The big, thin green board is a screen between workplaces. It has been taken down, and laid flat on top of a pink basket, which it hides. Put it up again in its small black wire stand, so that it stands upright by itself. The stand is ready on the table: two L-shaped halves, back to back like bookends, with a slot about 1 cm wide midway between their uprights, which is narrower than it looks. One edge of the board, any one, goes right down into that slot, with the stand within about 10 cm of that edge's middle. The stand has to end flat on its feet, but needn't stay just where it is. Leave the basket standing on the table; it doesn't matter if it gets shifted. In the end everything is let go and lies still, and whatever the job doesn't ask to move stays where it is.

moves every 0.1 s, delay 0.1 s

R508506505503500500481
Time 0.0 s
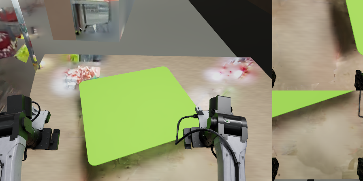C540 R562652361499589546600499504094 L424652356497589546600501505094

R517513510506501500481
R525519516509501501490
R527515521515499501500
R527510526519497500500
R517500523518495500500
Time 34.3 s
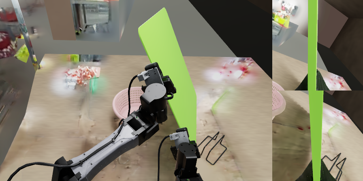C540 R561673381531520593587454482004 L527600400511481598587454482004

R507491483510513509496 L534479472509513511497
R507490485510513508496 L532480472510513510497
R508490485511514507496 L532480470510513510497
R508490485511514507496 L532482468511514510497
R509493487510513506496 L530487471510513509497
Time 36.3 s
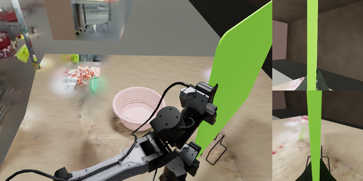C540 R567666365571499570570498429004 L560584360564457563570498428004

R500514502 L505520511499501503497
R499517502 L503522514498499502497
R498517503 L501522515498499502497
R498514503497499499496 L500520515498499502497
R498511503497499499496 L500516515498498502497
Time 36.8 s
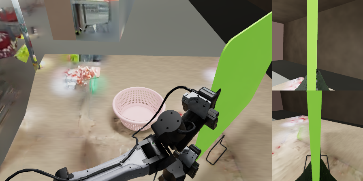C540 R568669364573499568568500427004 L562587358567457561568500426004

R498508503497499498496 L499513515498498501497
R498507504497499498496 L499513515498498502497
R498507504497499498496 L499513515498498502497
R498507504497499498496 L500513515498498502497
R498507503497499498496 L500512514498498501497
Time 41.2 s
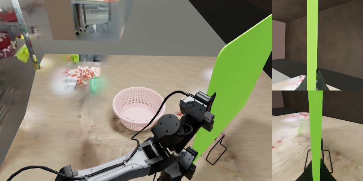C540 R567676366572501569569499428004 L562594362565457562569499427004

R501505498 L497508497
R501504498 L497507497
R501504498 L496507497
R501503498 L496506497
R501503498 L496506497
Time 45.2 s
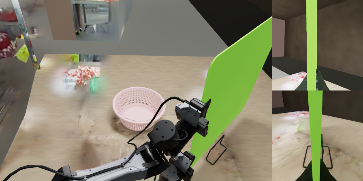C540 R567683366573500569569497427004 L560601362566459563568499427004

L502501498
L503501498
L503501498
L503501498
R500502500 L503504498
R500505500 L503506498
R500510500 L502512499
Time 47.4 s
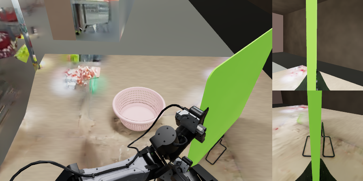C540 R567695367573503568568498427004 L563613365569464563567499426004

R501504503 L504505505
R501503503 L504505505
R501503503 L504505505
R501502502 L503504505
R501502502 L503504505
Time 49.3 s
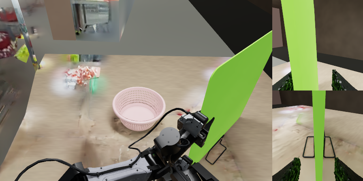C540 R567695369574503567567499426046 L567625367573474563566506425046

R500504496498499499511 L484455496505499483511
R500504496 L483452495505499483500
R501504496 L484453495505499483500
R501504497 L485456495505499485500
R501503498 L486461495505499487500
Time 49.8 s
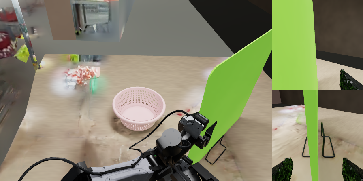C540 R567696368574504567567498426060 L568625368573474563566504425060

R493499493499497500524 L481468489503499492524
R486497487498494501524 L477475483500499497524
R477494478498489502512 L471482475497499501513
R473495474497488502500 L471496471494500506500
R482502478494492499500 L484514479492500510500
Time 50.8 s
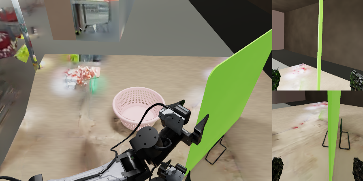C540 R552691358554508584584504445084 L548604356569467565568497427084

R495485482496504494500 L498513487494501511500
R496483486498505495500 L502515489495501511500
R502488490499506495500 L505517493495501510500
R510499492498507493500 L508520497496500509500
R508498494499505494500 L510521499496501508500
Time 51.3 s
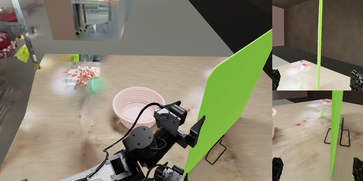C540 R549688354553511584584502446084 L545602353570471566568497427084

R505494497500504496500 L510518498497501507500
R503492498501504496500 L509517498498501507500
R502492499501503497500 L508515498498501506500
R501494499501502498500 L506512499499500504500
R501497499 L504509500499500503500
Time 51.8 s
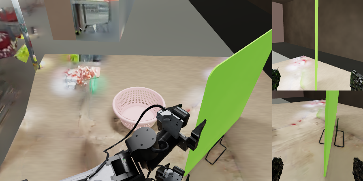C540 R550688353556510582583498444084 L546605352571476566568499426084

L503506501
L502505502
L502504502
L502503501
L502503501
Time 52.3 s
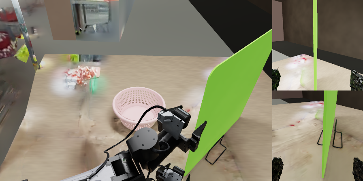C540 R551688353557509582582497443084 L547606352572477566568499426084

L502503501
L502503501
L502503501
L502503501
L502503501
L501502501
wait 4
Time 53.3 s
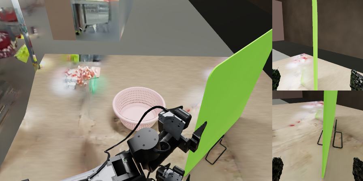C540 R551687353557509582582497443084 L547607352572478566568500426084

hold
hold
hold
hold
hold
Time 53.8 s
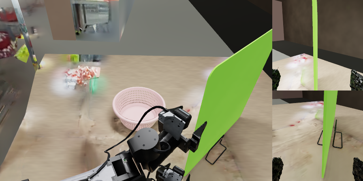C540 R551687353557509582582497443084 L547607352572478566568500426084

hold
hold
hold
hold
hold
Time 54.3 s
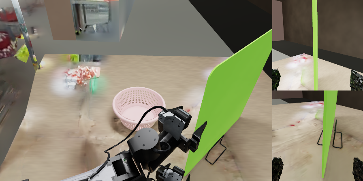C540 R551687353557509582582497443084 L547607352572478566568500426084

done
